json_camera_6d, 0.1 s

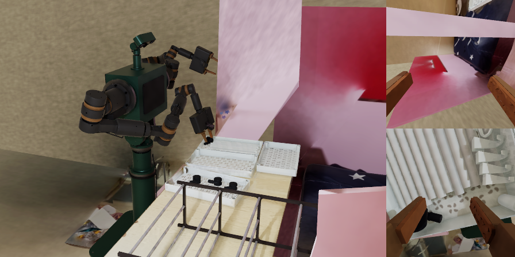R 81 48 2052, 31 91 28, -58 42 -70, 44. L 135 -361 2278, 89 43 -17, -32 83 45, 72. Camera 814, 0 -94 -34
{"right": {"position": [0.081, 0.048, 2.052], "rotation": [0.752, -0.052, -0.658, -0.581, 0.420, -0.697], "gripper": 0.044}, "left": {"position": [0.135, -0.361, 2.278], "rotation": [-0.338, 0.348, -0.875, -0.319, 0.832, 0.454], "gripper": 0.072}}

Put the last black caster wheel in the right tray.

{"right": {"position": [0.081, 0.024, 2.101], "rotation": [0.737, -0.099, -0.669, -0.552, 0.484, -0.679], "gripper": 0.043}, "left": {"position": [0.135, -0.361, 2.278], "rotation": [-0.338, 0.349, -0.874, -0.319, 0.831, 0.455], "gripper": 0.071}}
